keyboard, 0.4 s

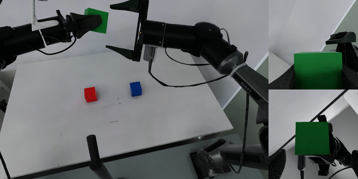R -53 254 376, -98 -4 18, -15 75 -64, 93. L -104 249 396, 87 6 49, 45 -51 -73, 47. Camera 700, 0 81 59, 100 1 0

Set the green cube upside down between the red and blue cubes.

R> d13 r1 w1 i1 L> a21 f33 w31 i1 j10 x45
